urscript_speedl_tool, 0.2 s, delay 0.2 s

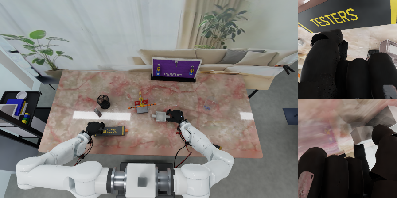R 136 1299 505, -88 46 8, -10 -2 -99, 21, tips 3 -139 188, 11 -161 182, -26 -133 97, -14 -131 88, 7 -125 77. L -326 1252 389, 53 85 4, -6 -1 100, 7, tips -32 141 188, -29 142 179, -41 124 94, -31 125 85, -12 122 85. Camera 1326, 0 89 45, 100 0 0

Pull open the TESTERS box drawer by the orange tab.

speedl(in_tool([-0.027, 0.002, -0.032, -0.01, 0.01, 0.00]), a=5) # right
rq_move(185) # right
set_thumb([0.000, 0.000, 0.000]) # right
set_index([0.000, 0.000, 0.000]) # right
set_middle([0.000, 0.000, 0.000]) # right
set_ring([0.000, 0.000, 0.000]) # right
set_little([0.000, 0.000, 0.000]) # right
speedl(in_tool([0.000, 0.000, 0.000, 0.00, 0.00, 0.00]), a=5) # left
rq_move(236) # left
set_thumb([0.000, 0.000, 0.000]) # left
set_index([0.000, 0.000, 0.000]) # left
set_middle([0.000, 0.000, 0.000]) # left
set_ring([0.000, 0.000, 0.000]) # left
set_little([0.000, 0.000, 0.000]) # left
